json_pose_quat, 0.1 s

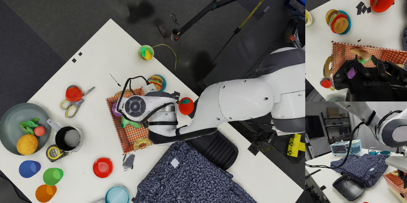R 511 -410 93, -2 0 -100, 35 94 -1, 57. Camera 551 -309 1215, -10 -9 -99, -67 74 0
{"arm": {"position": [0.511, -0.410, 0.093], "rotation": [0.010, -0.178, -0.984, 0.003], "gripper": 0.057}}

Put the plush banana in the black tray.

{"arm": {"position": [0.519, -0.414, 0.074], "rotation": [0.001, -0.176, -0.984, -0.006]}}
